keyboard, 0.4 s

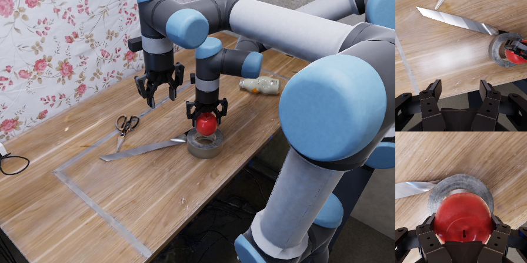R 37 715 865, 1 100 0, 99 -1 15, 68. L -93 522 735, 0 100 0, 82 0 57, 56. Camera 824, 1 66 75, 100 -1 0

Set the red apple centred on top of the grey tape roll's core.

R> a4 f35 s3 x40
